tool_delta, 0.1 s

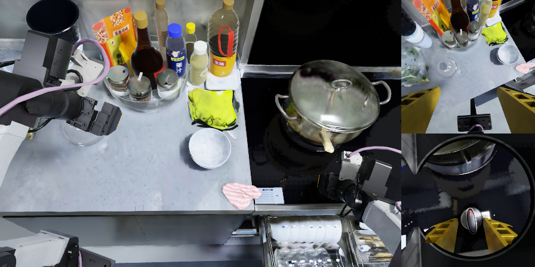R 425 852 309, 5 83 56, 99 1 -11, 44. L -201 576 360, 19 87 45, 92 0 -40, 94. Camera 881, 4 88 47, 100 -5 0

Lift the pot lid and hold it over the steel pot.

R512509485498502499511 L512521505505513499495
